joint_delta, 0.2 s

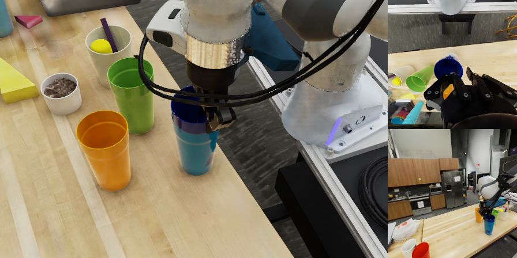R joints 10 -46 6 -175 -1 129 15, 256 51 181, -1 -8 -100, 0 100 -8, 32. Camera 435 490 732, -21 -60 -77, -94 33 0

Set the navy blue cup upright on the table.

R497523501498498527501499
